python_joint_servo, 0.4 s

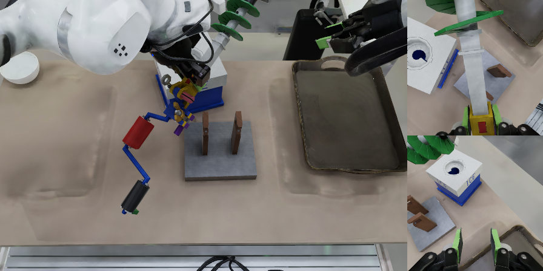R joints -3 -20 3 -128 48 128 -77, 550 -288 327, 41 58 -70, 82 -58 0, 42. L joints -40 -5 1 -111 -10 124 7, 453 3 295, 15 -31 -94, -66 -73 14, 31. Camera -13 -7 858, 51 -2 -86, -1 -100 2
right.servo_j([-0.047, -0.347, 0.053, -2.229, 0.842, 2.227, -1.345])
right.gripper.move(0.042)
left.servo_j([-0.704, -0.094, 0.018, -1.935, -0.172, 2.159, 0.116])
left.gripper.move(0.031)

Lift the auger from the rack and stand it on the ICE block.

left.servo_j([-0.668, -0.133, 0.056, -1.976, -0.395, 2.318, -0.141])
left.gripper.move(0.000)
